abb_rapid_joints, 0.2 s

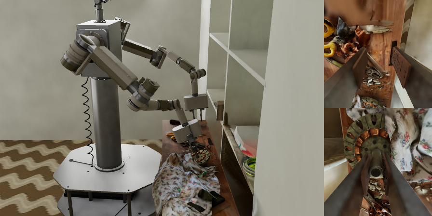R joints -40 76 -75 -145 -61 -29, 532 -111 88, 35 9 -93, -91 -22 -36, 16. L joints 25 67 -65 112 -66 37, 549 233 132, 13 0 -99, 99 11 13, 38. Camera 512 -1775 941, -9 93 -34, 100 10 0
T_ROB_R: MoveAbsJ [-39.7,76.5,-75.4,-145.3,-60.9,-28.7], vmax, fine, tool0;
T_ROB_R: g_MoveTo 15.5;
T_ROB_L: MoveAbsJ [24.6,67.0,-64.7,112.4,-66.5,37.4], vmax, fine, tool0;
T_ROB_L: g_MoveTo 37.8;

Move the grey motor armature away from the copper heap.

T_ROB_R: g_MoveTo 0.0;
T_ROB_L: g_MoveTo 37.7;
